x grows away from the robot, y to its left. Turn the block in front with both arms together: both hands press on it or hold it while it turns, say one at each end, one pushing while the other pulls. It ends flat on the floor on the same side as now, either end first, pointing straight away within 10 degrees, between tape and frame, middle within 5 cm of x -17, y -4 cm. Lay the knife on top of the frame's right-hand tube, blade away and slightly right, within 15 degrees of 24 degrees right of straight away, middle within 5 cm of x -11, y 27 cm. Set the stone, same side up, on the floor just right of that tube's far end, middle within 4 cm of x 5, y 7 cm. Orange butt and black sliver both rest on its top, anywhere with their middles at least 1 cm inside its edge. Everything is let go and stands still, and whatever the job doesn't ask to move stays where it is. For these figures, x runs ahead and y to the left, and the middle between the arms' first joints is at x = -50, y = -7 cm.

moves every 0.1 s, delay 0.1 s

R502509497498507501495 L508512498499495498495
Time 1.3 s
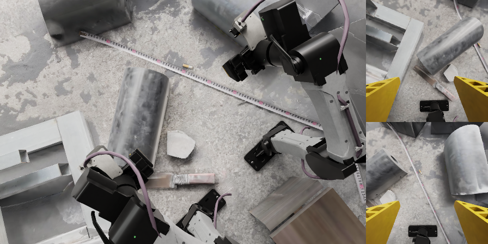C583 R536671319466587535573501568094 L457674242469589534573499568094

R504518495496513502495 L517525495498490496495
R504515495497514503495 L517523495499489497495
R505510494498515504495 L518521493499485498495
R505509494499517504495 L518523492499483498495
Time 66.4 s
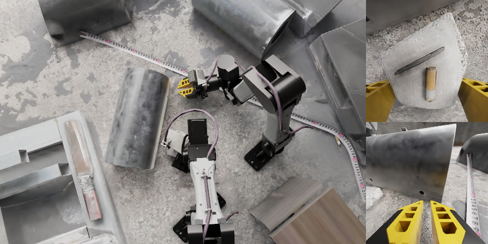C583 R493735309403518484484502599011 L500744258479597509546501589093

hold
L500500501500500499460
L500500501500499499460
L500500500500500500460
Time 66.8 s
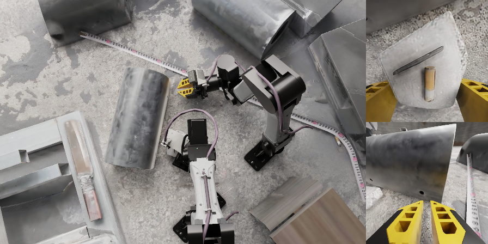C583 R493735309403518484484502599011 L500744258479597510546501589083

L500500500500499500460
L500500500500499500460
L501483500
L502466500
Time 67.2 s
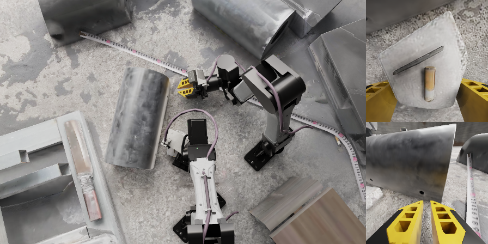C583 R493735309403518484484502599011 L500744257479597509546502589083

L502443503
L502425515509500501490
L499414524513500502490
L497413522513499503490
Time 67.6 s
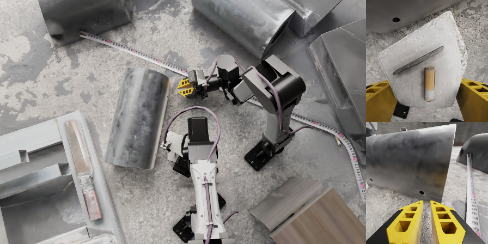C583 R493735309403518484484502599011 L501728254482598502546507589083

L490418520511499503490
L483421522512498504490
L470426528513498505490
L461434530511498506490
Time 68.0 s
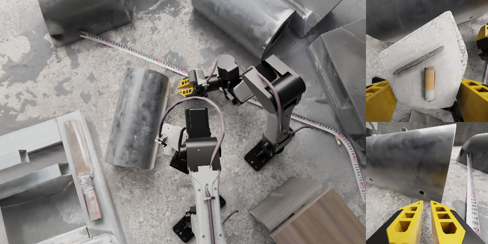C583 R493735309403518484484502599011 L498704259481598508543501590083

L459450528509499507490
L461461525508500507490
L463466522508500507490
L473472516506501506490
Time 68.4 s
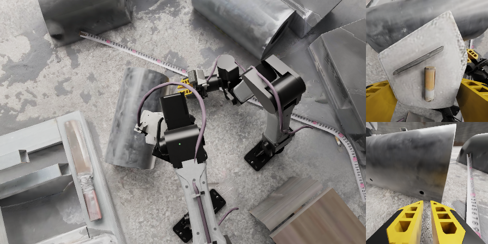C583 R493735309403518484484502599011 L485694268478597513540497592083

L473473516507501506490
L470473519507500506490
L462471523508499506490
L471474518508499506490
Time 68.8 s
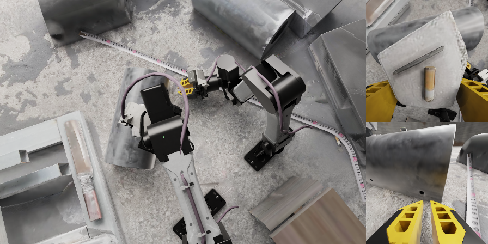C583 R493735309403518484484502599011 L476691273475596516538495592083

L472477519508500506490
L469477522509500507490
L461477527510499507490
L470479520508499507490
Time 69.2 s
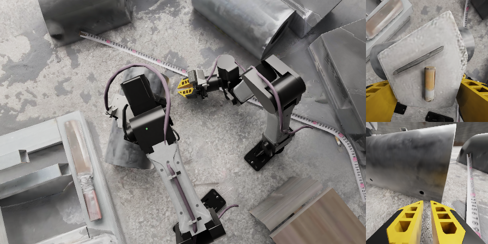C583 R493735309403518484484502599011 L466689279473594518537492593083

L470482519508499507490
L468482522509499507490
L460483526510498508490
L470483519508499507490
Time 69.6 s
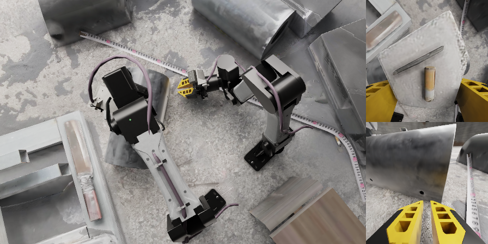C583 R493735309403518484484502599011 L456691285470593521535490593083

L472486519507499506490
L470487522508499507490
L462489526510498508490
L471488518508498507490
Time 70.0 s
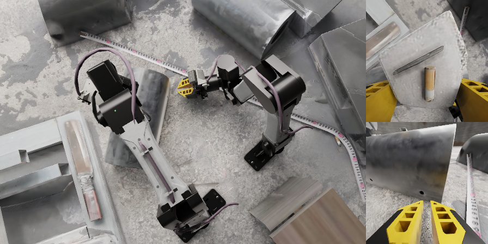C583 R493735309403518484484502599011 L447694292468592523534488593083

L472490517506498506490
L470490521507499507490
L464493525508499508490
L474490517507499506490
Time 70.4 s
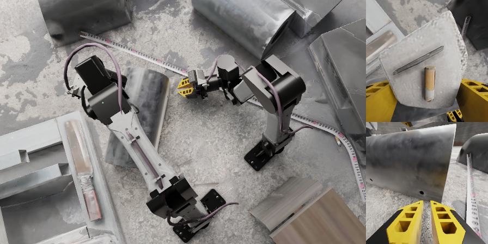C583 R493735309403518484484502599011 L438700297466591524532487594083

L476494515505499505490
L475495518506499505490
L473497521506499506490
L475506518504498504490
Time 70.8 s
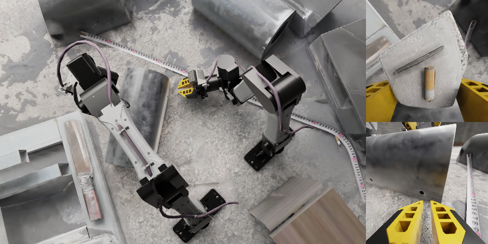C583 R493735309403518484484502599011 L431708301466591523531488594083

L478511515502498502490
L481506514502499503490
L484507512502499502490
L487509511501499501490
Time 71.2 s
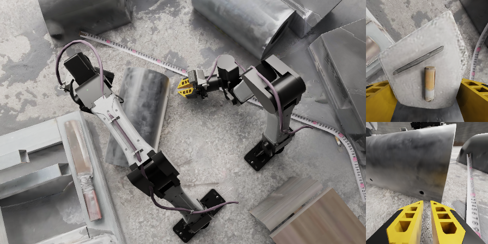C583 R493735309403518484484502599011 L427720302470594517529492595083

L489501510
L491506508500500501490
L492510507499500500490
L492505507
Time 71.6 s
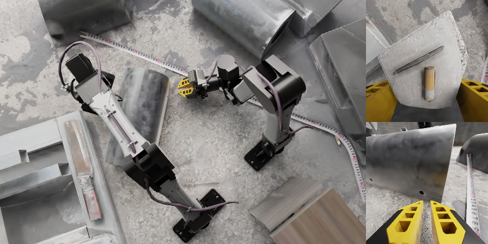C583 R493735309403518484484502599011 L426730304474596513529495596083

L494508505499500500490
L494505505499500500490
L493504506499500501490
L492498507
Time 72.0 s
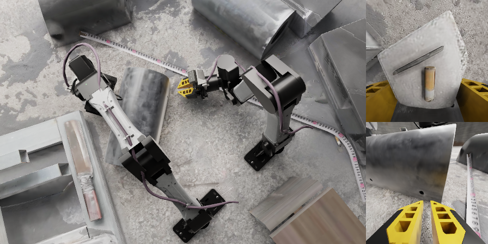C583 R493735309403518484484502599011 L426740303479598507529500596083

L493495506502499502490
L492490507502499503490
L492490507502499503490
L492490507502499503490
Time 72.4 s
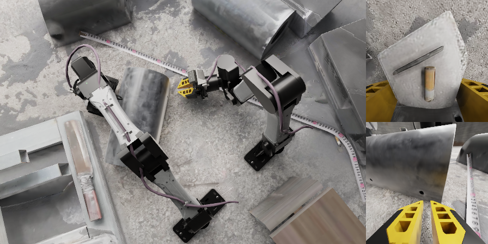C583 R493735309403518484484502599011 L426744303481598504529502596083

L493492506502499503490
L494495505502499503490
L495498504502499502490
L495501503502499502490
